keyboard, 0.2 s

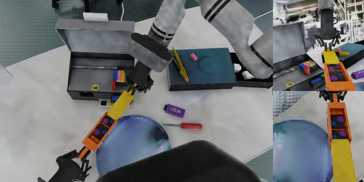R -12 558 263, -36 87 -33, -82 -12 56, 9. L -140 572 82, 52 27 81, 82 12 -56, 10. Camera 725, 0 91 42, 100 0 0

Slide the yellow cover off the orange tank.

R> d9 w11 x9 L> x10
